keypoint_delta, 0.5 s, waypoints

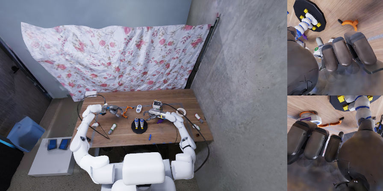R 31 1162 682, -66 72 -18, 43 17 -89, 46, tips -49 -127 238, -49 -184 242, -20 -140 138, -1 -142 133, 16 -149 128. L -226 1096 663, 44 76 -48, 17 45 88, 47, tips -90 134 214, -89 195 219, -43 152 124, -25 150 119, -8 162 111. Camera 1284, 1 76 65, 100 -1 0

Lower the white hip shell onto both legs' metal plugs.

R438470519539532546579556547t498504500i497494501 L500500500501502504499498496t500500500i500499500m500500500
